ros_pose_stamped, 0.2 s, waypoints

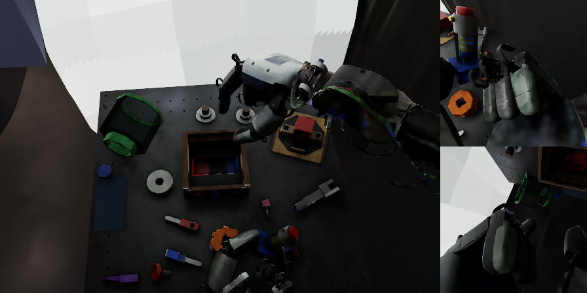R 518 -20 152, -27 89 -35, -95 -32 -8, 42, tips 40 104 67, 42 37 74, 23 74 2, 36 73 -13, 47 71 -29. L 303 -37 142, 93 -31 -23, -38 -76 -52, 32, tips 35 -100 77, 32 -40 80, 25 -73 17, 41 -70 5, 56 -67 -8. Camera 160 47 690, 50 -6 -86, -13 -99 0
right_pose: {position: {x: 0.5184, y: -0.0197, z: 0.1521}, orientation: {x: -0.681, y: 0.463, z: 0.442, w: 0.356}}
right_gripper: {position: 0.0424}
right_thumb: {thumb_x: 0.0399, thumb_y: 0.1041, thumb_z: 0.0674}
right_index: {index_x: 0.0424, index_y: 0.0369, index_z: 0.0739}
right_middle: {middle_x: 0.0227, middle_y: 0.0742, middle_z: 0.0019}
right_ring: {ring_x: 0.0359, ring_y: 0.0730, ring_z: -0.0129}
right_little: {little_x: 0.0472, little_y: 0.0709, little_z: -0.0291}
left_pose: {position: {x: 0.3029, y: -0.0374, z: 0.1421}, orientation: {x: -0.708, y: 0.335, z: -0.617, w: 0.076}}
left_gripper: {position: 0.0322}
left_thumb: {thumb_x: 0.0348, thumb_y: -0.0998, thumb_z: 0.0766}
left_index: {index_x: 0.0320, index_y: -0.0396, index_z: 0.0798}
left_middle: {middle_x: 0.0255, middle_y: -0.0732, middle_z: 0.0168}
left_ring: {ring_x: 0.0407, ring_y: -0.0698, ring_z: 0.0048}
left_little: {little_x: 0.0563, little_y: -0.0666, little_z: -0.0077}

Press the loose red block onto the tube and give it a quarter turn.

right_pose: {position: {x: 0.5351, y: -0.0413, z: 0.1457}, orientation: {x: -0.664, y: 0.504, z: 0.407, w: 0.374}}
right_gripper: {position: 0.0535}
right_thumb: {thumb_x: 0.0398, thumb_y: 0.1045, thumb_z: 0.0675}
right_index: {index_x: 0.0424, index_y: 0.0365, index_z: 0.0740}
left_pose: {position: {x: 0.3091, y: -0.0415, z: 0.1441}, orientation: {x: -0.682, y: 0.376, z: -0.623, w: 0.071}}
left_gripper: {position: 0.0000}
left_thumb: {thumb_x: 0.0349, thumb_y: -0.1002, thumb_z: 0.0766}
left_index: {index_x: 0.0319, index_y: -0.0394, index_z: 0.0798}
